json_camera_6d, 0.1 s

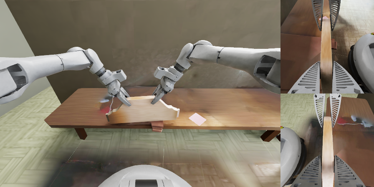R 80 41 720, -50 71 50, -2 -59 81, 40. L -71 53 723, 55 67 50, 2 59 -81, 39. Base. Camera 675, 0 -81 -59
{"right": {"position": [0.080, 0.041, 0.720], "rotation": [-0.868, -0.394, -0.303, -0.016, -0.586, 0.810], "gripper": 0.040}, "left": {"position": [-0.071, 0.053, 0.723], "rotation": [0.836, -0.453, -0.310, 0.018, 0.588, -0.809], "gripper": 0.039}, "base": [0.000, 0.000, 0.000]}

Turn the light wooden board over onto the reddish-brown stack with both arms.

{"right": {"position": [0.080, 0.039, 0.719], "rotation": [-0.867, -0.394, -0.304, -0.016, -0.587, 0.809], "gripper": 0.000}, "left": {"position": [-0.071, 0.051, 0.722], "rotation": [0.836, -0.453, -0.310, 0.018, 0.588, -0.809], "gripper": 0.000}, "base": [0.000, 0.000, 0.000]}
